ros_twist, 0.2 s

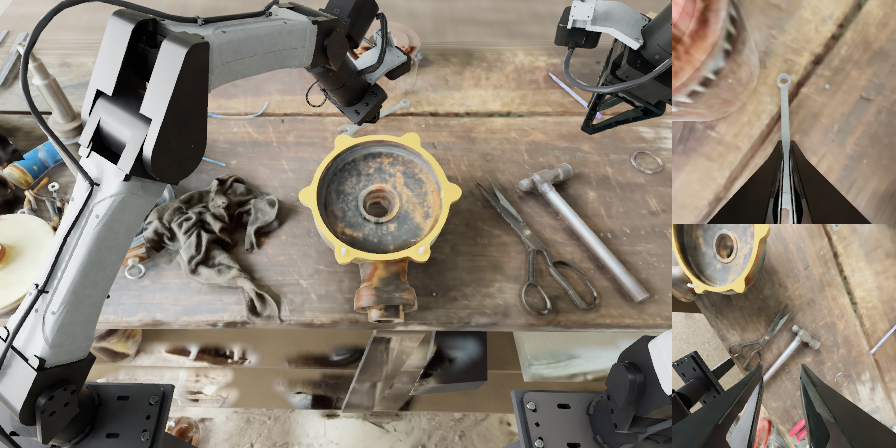R 305 -292 202, 10 23 -97, 90 -44 -2, 39. L 492 -46 27, 32 -42 -85, -80 -60 0, 10. Camera -93 -2 555, 56 2 -83, 2 -100 -1

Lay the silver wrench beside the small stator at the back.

right_twist: {linear: {x: 0.000, y: 0.000, z: 0.000}, angular: {x: 0.00, y: 0.00, z: 0.00}}
right_gripper: {position: 0.040}
left_twist: {linear: {x: 0.001, y: -0.003, z: -0.048}, angular: {x: -0.02, y: -0.01, z: 0.02}}
left_gripper: {position: 0.000}
